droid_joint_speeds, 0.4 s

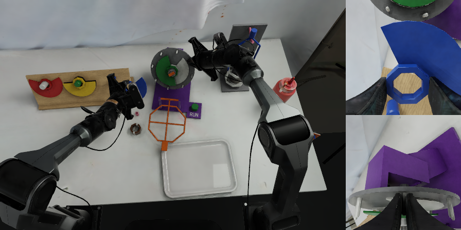R joints 17 121 -102 35 43 39, 521 -81 185, 48 52 -70, -48 -51 -71, 5. L joints -23 97 -49 -36 -12 94, 429 146 156, 82 -20 -55, -58 -29 -76, 42. Camera -5 -8 871, 42 0 -91, -2 -100 -1

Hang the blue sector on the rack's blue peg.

[0.00, 0.00, 0.00, 0.00, 0.00, 0.00, 1.00, 0.08, 0.06, 0.10, -0.13, -0.24, 0.19, 0.70]
